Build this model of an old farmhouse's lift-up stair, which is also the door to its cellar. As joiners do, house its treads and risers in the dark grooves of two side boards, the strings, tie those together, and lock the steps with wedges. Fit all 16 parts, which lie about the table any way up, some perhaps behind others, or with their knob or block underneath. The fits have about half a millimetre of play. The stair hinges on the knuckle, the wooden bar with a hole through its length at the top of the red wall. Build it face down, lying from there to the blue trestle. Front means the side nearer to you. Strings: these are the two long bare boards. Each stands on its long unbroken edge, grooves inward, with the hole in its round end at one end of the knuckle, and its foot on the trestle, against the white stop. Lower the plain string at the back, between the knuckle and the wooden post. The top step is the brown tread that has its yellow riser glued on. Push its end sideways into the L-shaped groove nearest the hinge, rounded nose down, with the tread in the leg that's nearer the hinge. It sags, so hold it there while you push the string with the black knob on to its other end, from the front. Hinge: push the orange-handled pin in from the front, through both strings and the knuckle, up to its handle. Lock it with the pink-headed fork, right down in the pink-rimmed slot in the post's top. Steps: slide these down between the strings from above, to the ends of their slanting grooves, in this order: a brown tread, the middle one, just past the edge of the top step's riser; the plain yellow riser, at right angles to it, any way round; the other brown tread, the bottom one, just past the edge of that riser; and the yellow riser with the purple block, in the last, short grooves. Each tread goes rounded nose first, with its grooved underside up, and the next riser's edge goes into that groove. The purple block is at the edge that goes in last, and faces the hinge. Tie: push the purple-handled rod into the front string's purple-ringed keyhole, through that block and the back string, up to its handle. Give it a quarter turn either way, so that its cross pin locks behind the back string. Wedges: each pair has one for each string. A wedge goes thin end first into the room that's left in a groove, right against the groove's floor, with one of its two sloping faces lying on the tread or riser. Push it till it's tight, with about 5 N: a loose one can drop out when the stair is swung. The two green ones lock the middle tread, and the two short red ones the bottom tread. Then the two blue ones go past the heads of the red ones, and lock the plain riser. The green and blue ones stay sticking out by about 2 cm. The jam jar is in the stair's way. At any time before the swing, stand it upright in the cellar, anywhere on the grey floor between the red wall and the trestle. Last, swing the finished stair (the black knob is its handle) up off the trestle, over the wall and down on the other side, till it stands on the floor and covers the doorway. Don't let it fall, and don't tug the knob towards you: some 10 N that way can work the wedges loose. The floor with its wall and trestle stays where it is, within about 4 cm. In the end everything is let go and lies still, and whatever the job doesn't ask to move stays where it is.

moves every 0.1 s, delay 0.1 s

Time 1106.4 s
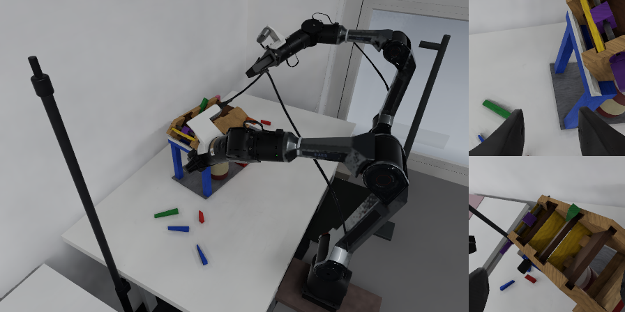C539 R516614486418538458481552583088 L478641409450563559565482574034

R515515503508498504500 L474499478498483502500
R516516502507498503500 L473498477498483502500
R509515502505499501500 L477496480498486504500
R505516502503499500500 L478494482498488505500
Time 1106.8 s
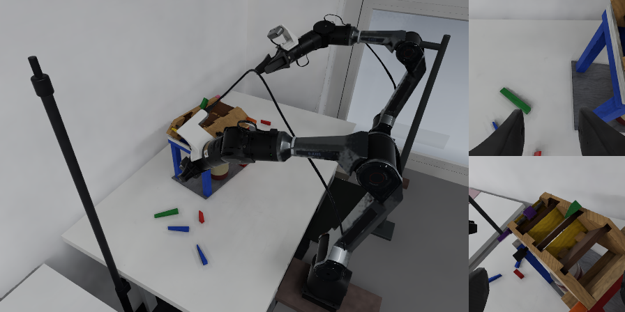C539 R523613486415535460476541588088 L473643406446566552554480582034

R503517502502499499500 L479492484498489505500
R503518502501499499500 L479492484498489505500
R502518502500499499500 L480491484497490506500
R501518502500499498500 L480491485497490506500
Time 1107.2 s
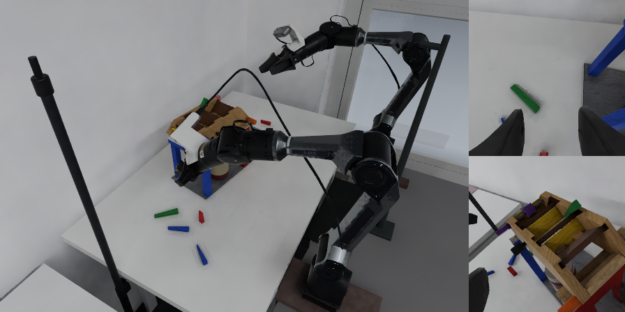C539 R526613486414534462473534590088 L471644404444568547547479586034

R501518502500499498500 L480490485498490507500
R501518502 L480490485498491507500
R499518502498499497500 L483489488498493508500
R496518502497499496500 L485487489498495508500
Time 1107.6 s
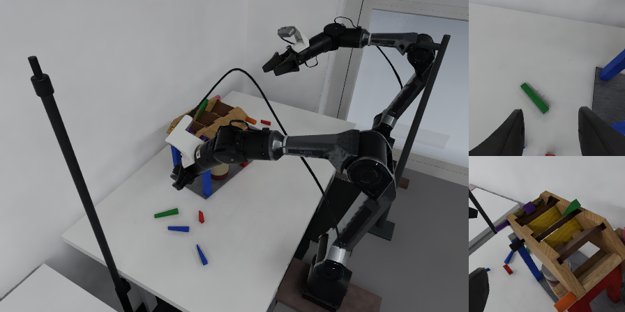C539 R528613486413533463472530591088 L468645402443570543540478589034

R494518501497499495500 L487486490497496509500
R493518501496499495500 L488486491497497509500
R493518501496499495500 L488487491497497509500
R493518501496499495500 L488487491497497509500
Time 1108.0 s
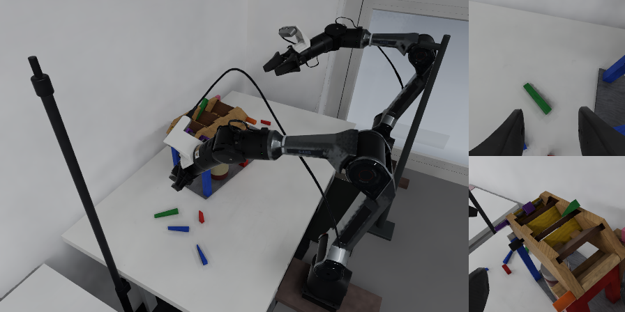C539 R528613486413533463472529591088 L468645402442570543539478589034

R493518501496499495500 L488486491497497509500
R493518501496499495500 L489486492498498509500
R493518501496499495500 L489486492498498509500
R493518501495499495500 L489487492497498509500
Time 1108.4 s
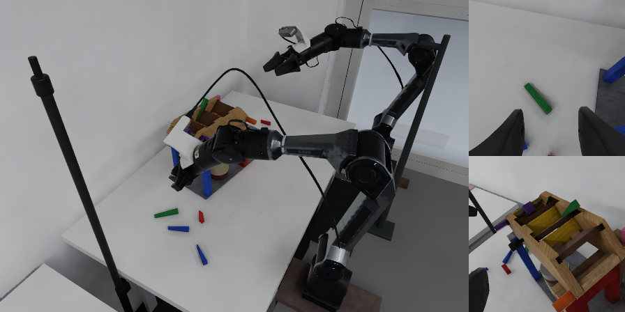C539 R528613486413533463472529591088 L468645402442570542539478589034

R493518501495499495500 L489487492497498509500
R494517501496499495500 L489487491497497509500
R494517501496499495500 L489487491497498509500
R494517501496499495500 L489487491497498509500
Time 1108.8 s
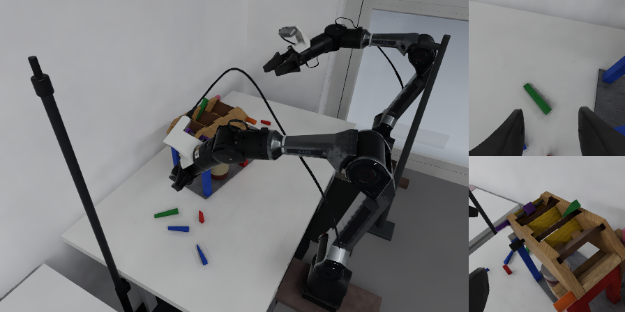C539 R528613486413532463472530591088 L468645402442570542539478589034

R494517501497499495500 L489487492497498509500
R494516501497499495500 L489487492497498509500
R493516501496499495500 L489487492498498509500
R493516501496499495500 L489487492497498509500
R494516501497499495500 L489487492497497509500
R494516501497499495500 L489487491497497509500
R494516501496499495500 L489487492497498509500
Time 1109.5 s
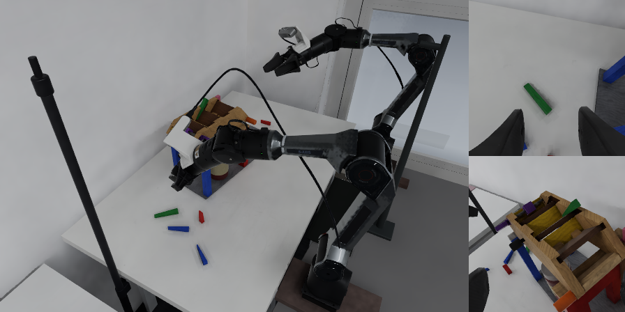C539 R528614486413533463472530591088 L468645402442570542539478590034

R494516501496499495500 L489487492498498509500
R494516501497499495500 L489487492498498509500
R494516501497499495500 L489486492498498509500
R494516501496499495500 L489487492497498509500
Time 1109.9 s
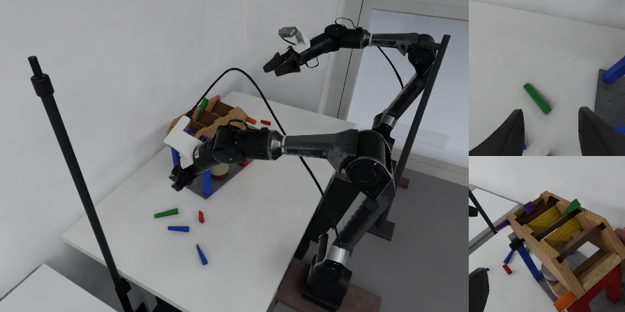C539 R528614486413533463472530591088 L468645402442570543539477589034

R494516501496499495500 L489487492497498509500
R494516501497499495500 L489487491497498509500
R494516501497499495500 L489487491497498509500
R494516501496499495500 L489487491497498509500
R494516501496499495500 L489487491497498509500
R494516501497499495500 L489487491497498509500
R494516501497499495500 L490488493497498508500
R494516501496499495500 L493490495498499506500
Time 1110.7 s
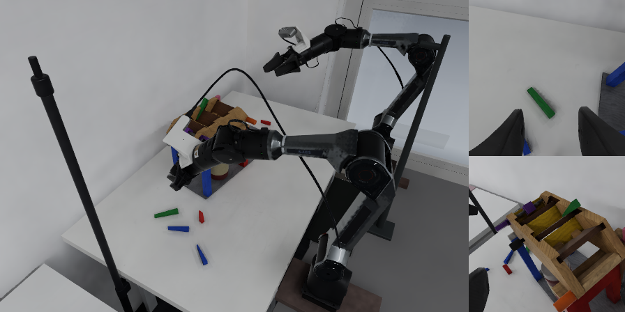C539 R528614486413533463472530591088 L466644401439568541539481590034

R494516501496499495500 L497492497500499504500
R494516501497499495500 L498494498500499503500
R494516501497499495500 L499494498
R494516501496499495500 L499495498
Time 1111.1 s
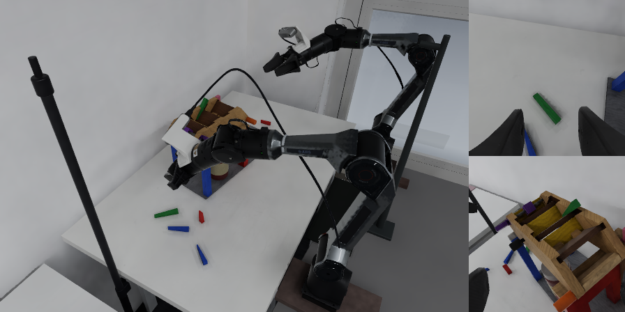C539 R528614486413533463472530591088 L465643400438567540539482590034

R494516501496499495500 L499495498
R494516501497499495500 L499495498
R494516501497499495500 L499495498
R494516501496499495500 L499495498
R494516501496499495500 L499495498
R494516501497499495500 L500496498
R494516501497499495500 L500497498
R494516501496499495500
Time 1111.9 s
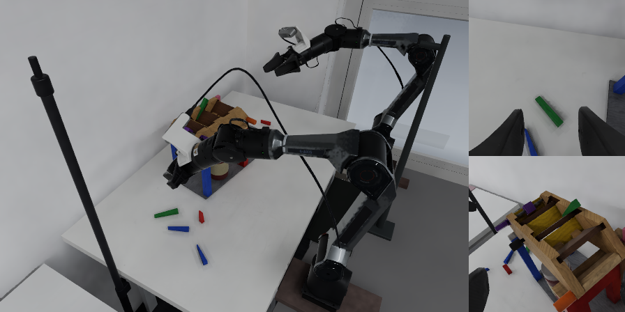C539 R528614486413533463472530591088 L464642400436566540539483590034

R494516501496499495500
R494516501497499495500
R494516501497499495500
R494516501496499495500
R494516501496499495500
R494516501497499495500
R494516501497499495500
R494516501496499495500
R494516501496499495500
R494516501497499495500
R494516501497499495500
R494516501496499495500
R494516501496499495500
R494516501497499495500
R494516501497499495500
R494516501496499495500
R494516501496499495500
R494516501497499495500
R494516501497499495500
R494516501496499495500
R494516501496499495500
R494516501497499495500
R494516501497499495500
R494516501496499495500
R494516501496499495500
R494516501497499495500
R494516501497499495500
R494516501496499495500
R494516501496499495500
R494516501497499495500
R494516501497499495500
R494516501496499495500
R494516501496499495500
R494516501497499495500
R494516501497499495500
R494516501496499495500
R494516501496499495500
R494516501497499495500
R494516501497499495500
R494516501496499495500
R494516501496499495500
R494516501497499495500
R494516501497499495500
R494516501496499495500
R494516501496499495500
R494516501497499495500
R494516501497499495500
R494516501496499495500
R494516501496499495500
R494516501497499495500
R494516501497499495500
R494516501496499495500
R501518501500499497500 L490506499501494497500
R508519501503499499500 L481511498502488493500
R506518501503499499500 L477522505501486488500
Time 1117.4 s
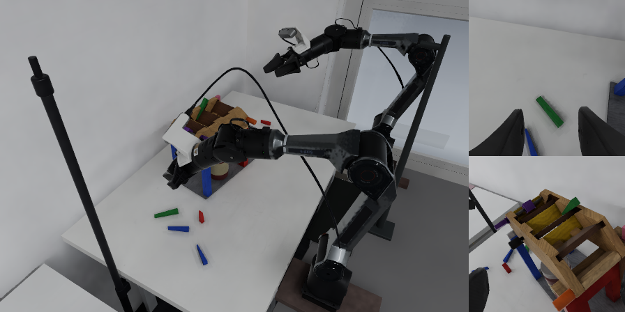C539 R529615486413533463472529592088 L464643399436567538535482592034

R502512500 L479530515500487484500
R497510500 L488524516500492487500
R496511501497499497500 L493528517498493486500
R496511500497499497500 L494530519497494485500
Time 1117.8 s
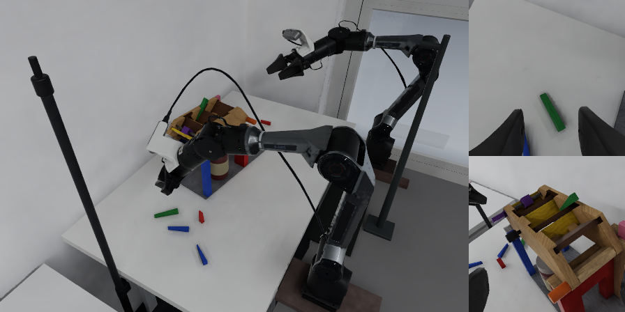C539 R531616486413533464471524593088 L457652403442576529517477596034

R496511500497499497500 L496526517497495487500
R496512500497499497500 L498530516495493486500
R496512500497499497500 L498533516494491486500
R496512500497499497500 L499527513494492488500
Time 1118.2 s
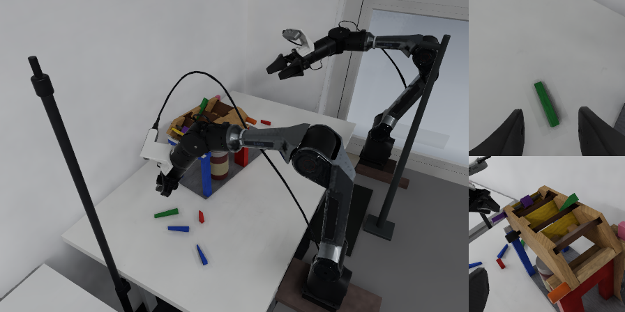C539 R531616486413533464471524593088 L455662409452585522505477597034

R496511500497499496500 L501527510493492490500
R496511500497499496500 L501524508492492491500
R496511500497499496500 L501522507492492492500
R496511500497499496500 L503517504492493493500
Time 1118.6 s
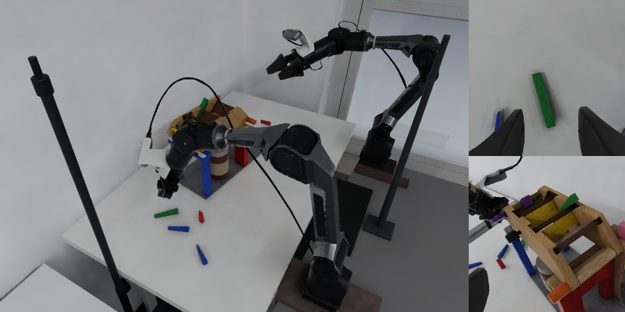C539 R531616486413533464471524593088 L454671414460591514493482598034

R496511500497499496500 L504513502493494495500
R496511500497499496500 L504509500493495496500
R496511500497499496500 L504507499493496496500
R496511500497499497500 L504506498493497497500
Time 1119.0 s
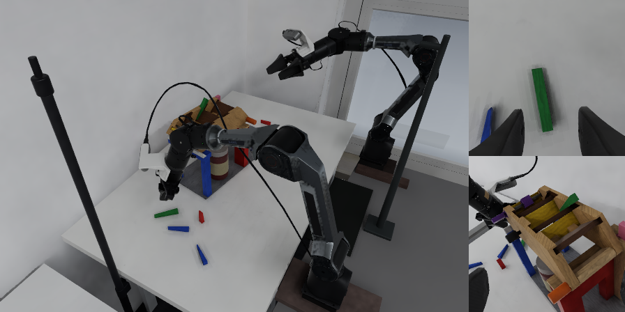C539 R531616486413533464471524593088 L453676416463592508486486598034

R496510500497499497500 L505505497493497497500
R497509500498499497500 L505504497493497497500
R497508500498499497500 L505503497493497497500
R497508500498499497500 L505502496493498498500
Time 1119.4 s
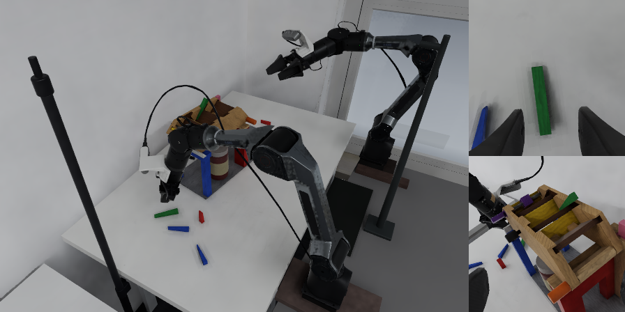C539 R531616486413533464471525592088 L453680417465594504482489598034

R497508500498499498500 L505499495494499498500
R497508500 L505496494494500499500
R498508500 L505494493495500499500
R498508499498499498500 L505494493495500499500
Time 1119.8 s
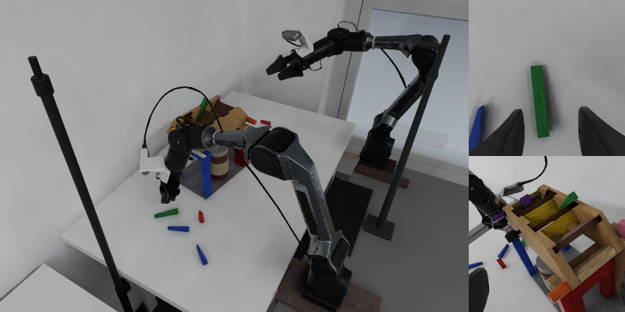C539 R531617486413533464471525592088 L453681418466594503480490598034

R498508499498499498500 L505494493495500499500
R498507499498499498500 L506494493495500499500
R497507500498499498500 L506494493495500499500
R497507500498499498500 L506494493495501499500
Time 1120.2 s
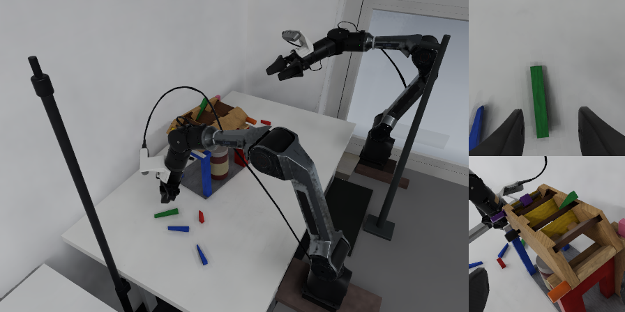C539 R531617486413533464471525592088 L453681418466594503480490597034

R498507499498499498500 L506494493495501499500
R498507499498499498500 L506494493495501499500
R497507499498499498500 L506494493495501499500
R497507500498499498500 L506494493495501499500
R498507500498499498500 L506494493495501499500
R498507499498499498500 L505494494495501499500
R497507499498499498500 L502494496497501500500
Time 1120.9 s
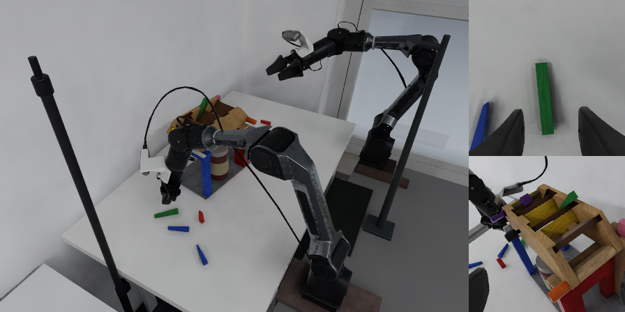C539 R531617486413533464471525592088 L454681417467594500480494598034

R497507499498499498500 L501494498
R498507499498499498500 L500495499
R498507499498499498500 L500495499
R497507499498499498500 L500496499
R497507499498499498500 L500496499
R498507499498499498500 L500496499
R498507499498499498500 L500496499
R497507499498499498500 L500496499
R497507499498499498500 L500496499
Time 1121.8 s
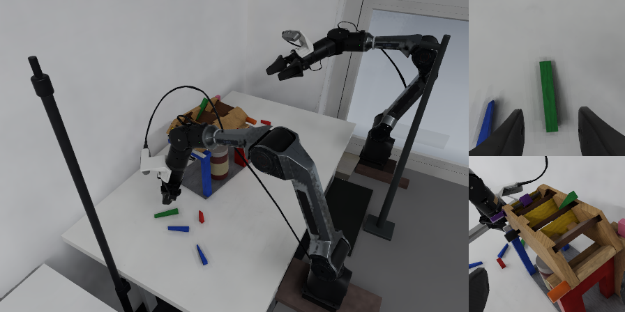C539 R531617486413533464471525592088 L454680416467594499480494598034

R498507499498499498500 L500497499
R498507499498499498500
R497507499498499498500
R497507499498499498500
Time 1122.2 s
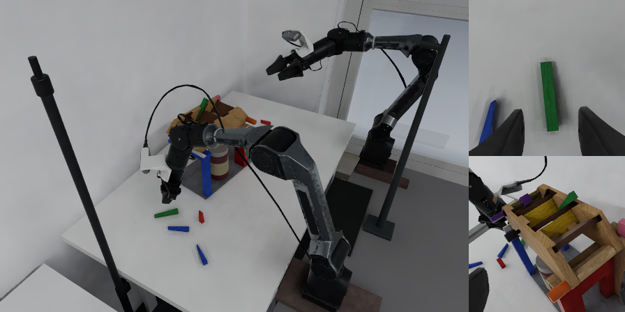C539 R531617486413533464471525592088 L454680416467594499480494598034

R498507499498499498500
R498507499498499498500
R497507499498499498500
R497507499498499498500
R498507499498499498500
R498507499498499498500
R497507499498499498500
R497507499498499498500
R498507499498499498500
R498507499498499498500
R497507499498499498500
R497507499498499498500
R498507499498499498500
R498507499498499498500
R497507499498499498500
R497507499498499498500
R498507499498499498500 L500503501499498500500
R498507499498499498500 L500506502498497499500
R497507499498499498500 L500509503498496499500
R497507499498499498500 L500512503497495498500
R498507499498499498500 L500515502497495498500
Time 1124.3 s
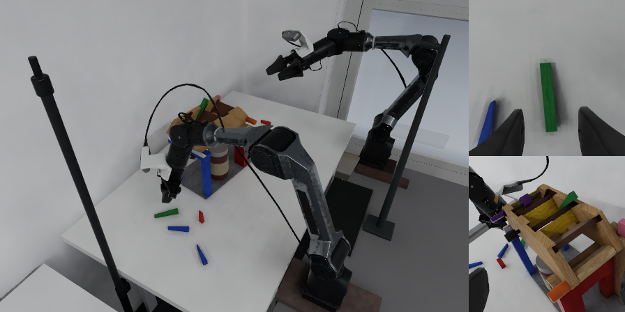C539 R531617486413533464471525592088 L454680417466594497479496598034

R498507499498499498500 L500514501497495498500
R497507499498499498500 L501510501498496498500
R497507499498499498500 L501507500499497499500
R498507499498499498500 L501505499
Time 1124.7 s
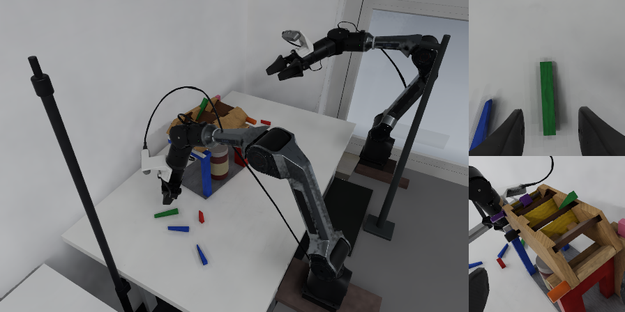C539 R531617486413533464471525592088 L454682418468594493476498597034

R498507499498499498500 L501505499
R497507499498499498500 L501505499
R497507499498499498500 L501505499
R498507499498499498500 L501505499
R498507499498499498500 L501505499
R497507499498499498500 L501505499
R497507499498499498500 L501505499
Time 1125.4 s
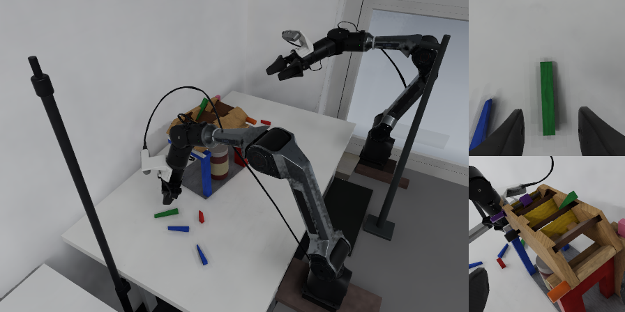C539 R531617486413533464471525592088 L454682418468594493475498597034

R498507499498499498500 L501505500
R498507499498499498500 L501504500
R497507499498499498500 L501504500
R497507499498499498500 L501503500
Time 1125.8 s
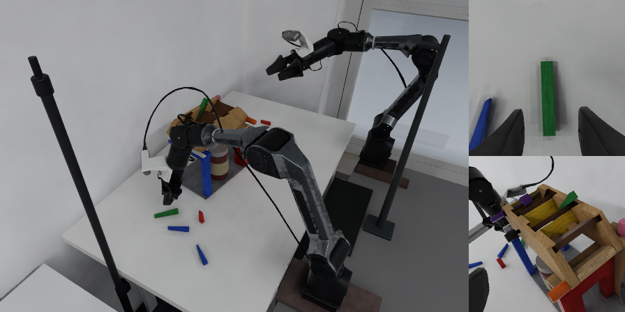C539 R531617486413533464471525592088 L454683418468594493474499597034

R498507499498499498500 L500503499
R498507499498499498500 L501503500
R497507499498499498500 L501503499
R497507499498499498500 L500502499
R498507499498499498500 L500502499
R498507499498499498500 L501502500
R497507499498499498500 L501503500
R497507499498499498500 L500503499
R498507499498499498500 L497512499
R498507499498499498500 L494521498
R497507499498499498500 L492527498
R497507499498499498500 L492527497
R497507499498499498500 L493523496
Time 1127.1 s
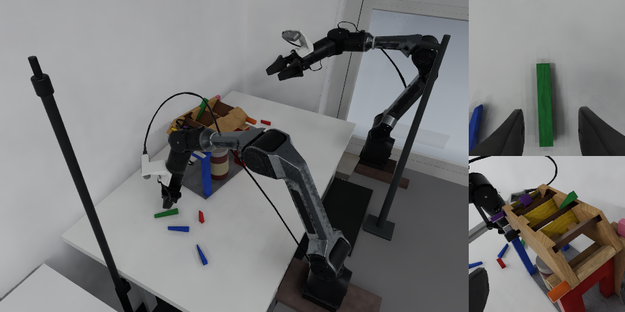C539 R531617486413533464471525592088 L453689418468595493475499597034

R498507499498499498500 L494514495
R498507499498499498500 L494511495
R498506499 L495510495
R498506499 L495511495
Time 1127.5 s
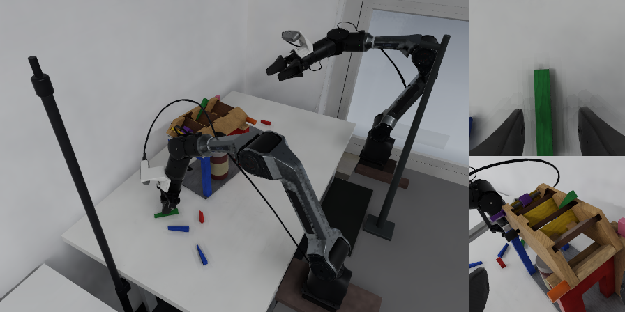C539 R531617486413533464472526592088 L452693418468594493475499597034

R498506499 L495511495
R498505499 L495511495
R498505499 L496511495
R498505499 L496509496
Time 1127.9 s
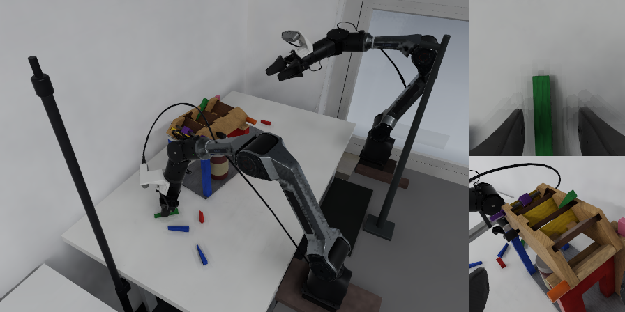C539 R531617486413533464472526592088 L451696418468594493475499597034

R499505499 L497506496
R499505499 L498503496
R499504499 L498501496
R499504499 L498501496
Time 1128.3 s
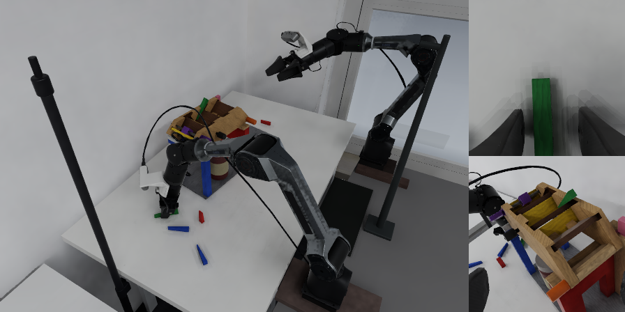C539 R531618486413533464472526592088 L450698418468595493475499597034

R499504500 L498501496
R499504500 L498501496
R499503499 L499501496
R499503499 L499501497
R499503499 L500500499
R499503499
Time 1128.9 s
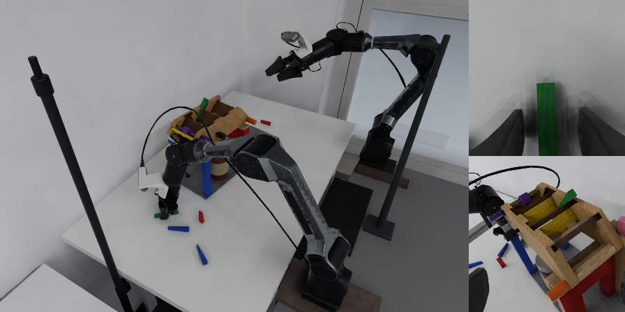C539 R531618486413534464472526592088 L450698417468594493474499597034

R499503499
R500503499
R500502499
hold
hold
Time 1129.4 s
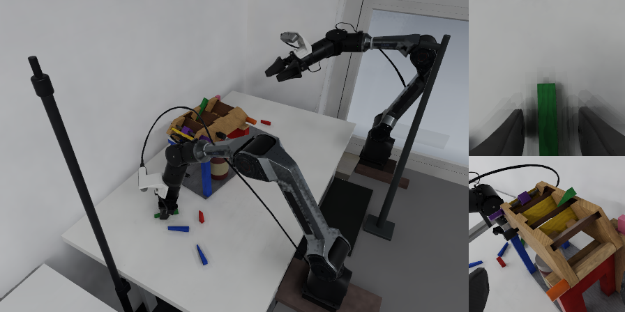C539 R530618487413534464472527592088 L450698417468594493474499597034

L500500500500501500466
L500500500500501500466
L500500500500501500480
L501500500500501499490
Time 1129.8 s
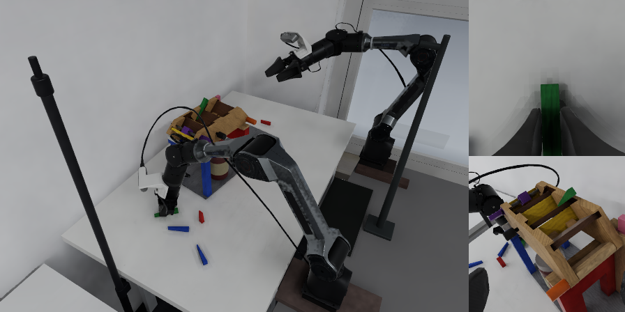C539 R530618487413534464472527592088 L450698417468594493475499597011

L501500500500501499490
L500500499500501500490
L501492499
L501485499
L501478500
L501473500
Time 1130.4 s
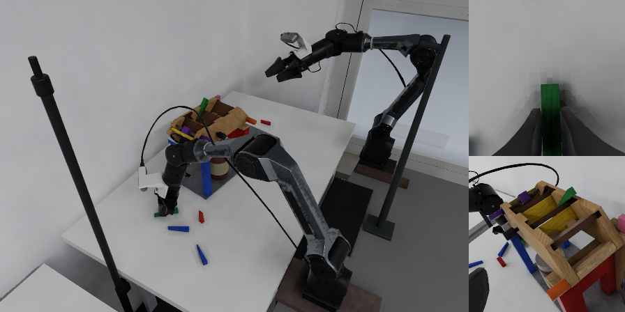C539 R530618487413534464472527592088 L450696416468595492475500597011

L500477501
L499483502
L499489502
L499492502
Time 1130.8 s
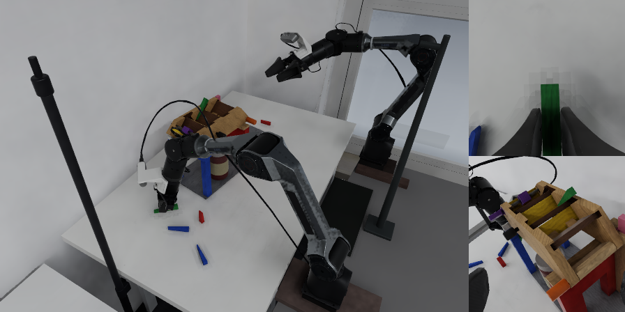C539 R530618487413534464472527592088 L450692416469595492475500597011

L498492502
L498492502
L498492502
L499492502
L499492502
L499493502
L499494502
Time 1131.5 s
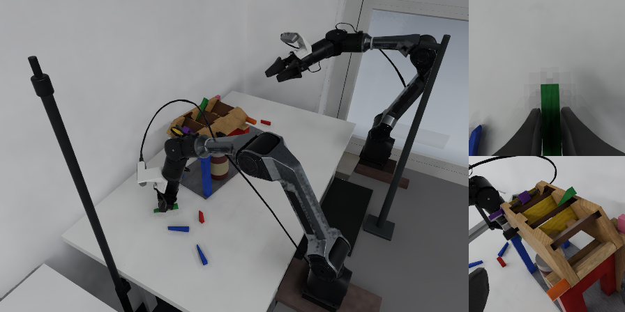C539 R530618487413534464472527592088 L450692416469595492475500597011

L499494502
L499494502
L499494502
L499495501
L499496501
L499496501
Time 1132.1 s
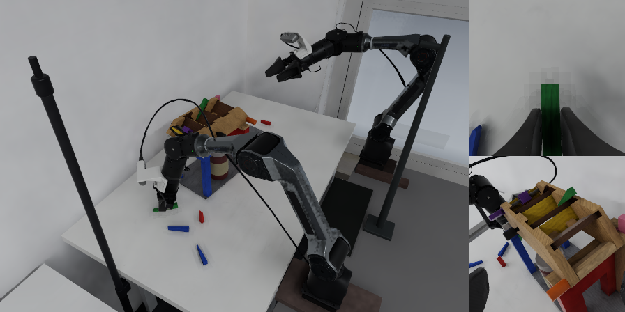C539 R530618486413534464472527592088 L450691416468595493475499597011

L500496501
L500497501
L500497501
L500497501
L500497501
L500497501
L500498501
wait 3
R499504492499498496460 L500487500503498502490
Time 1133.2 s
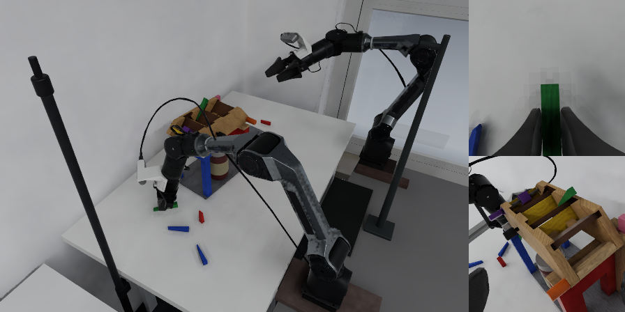C539 R530618486413534464472527592088 L450691417468595493475499597011

R499509485497497492460 L501475499506497505490
R499513477496496487464 L503463498510495508490
R500513474497496485483 L505460496512494510490
R500510479498497488494 L504470497511494508490
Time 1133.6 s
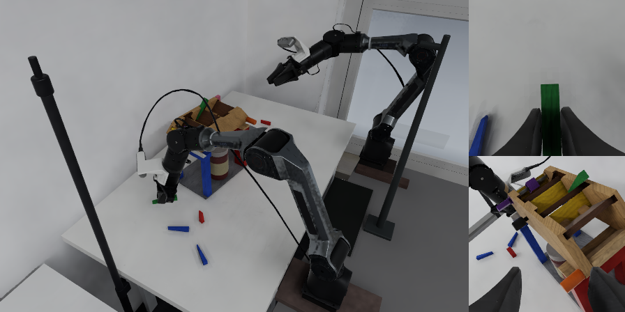C539 R530622481418540459472534590041 L451681417463593498473491596011

R501510480499498487500 L504471497512494508490
R501511480500499486500 L506470496513494509490
R500511481500500487500 L506470496513495509490
R500511482501502487500 L507467496514495510490
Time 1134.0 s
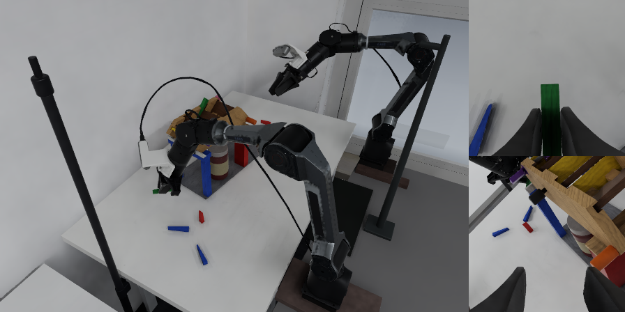C539 R531627471430553453474542587038 L453667415453588507469476592011

R499511482502503487500 L508466496515495511490
R498508485503504489500 L507470496514495510490
R498507487504505490500 L508469496515495510490
R497505489504506492500 L508471496515495510490
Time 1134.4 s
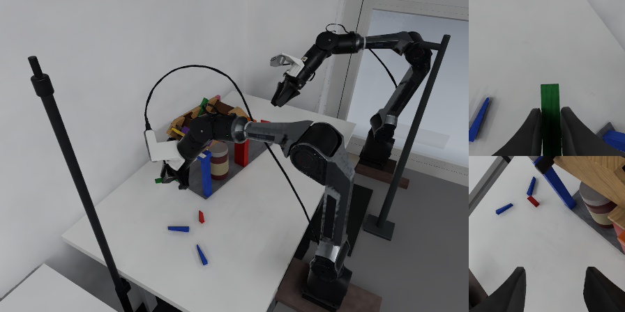C539 R532631464438563453481546587038 L457656413445582515467462587011

R496503491504507493500 L508474497514496509490
R495500497504506497500 L502485500511497507490
R493497500505506499500 L501489501509498506490
R493495501505505501500 L500492502509498506490
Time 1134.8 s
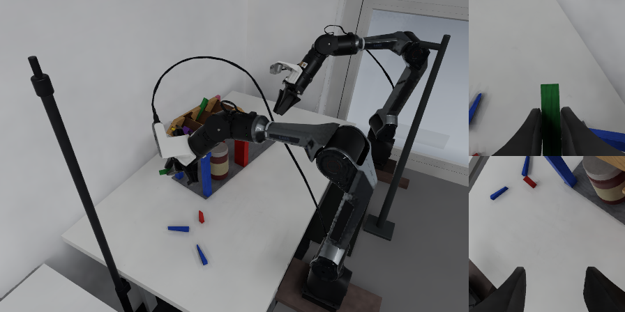C539 R533634459445571455490547588038 L461647410438575521467450580011

R492494501505505502500 L500492502509498506490
R492494501505505503500 L498492503508498505490
R491493503505505504500 L497495504507499505490
R491492504505504504500 L496496504506499504490
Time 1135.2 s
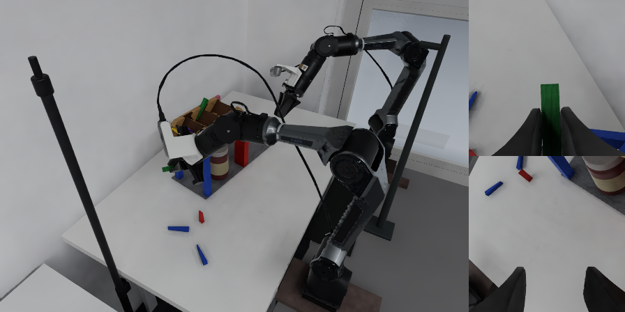C539 R534636457448574458494546589038 L464643408434571524467444576011

R490492505505504505500 L496497504506499504490
R491491504505504505500 L495497505506499504490
R491492504504504505500 L495497505506500504490
R490491506504503506500 L493500506505500503490
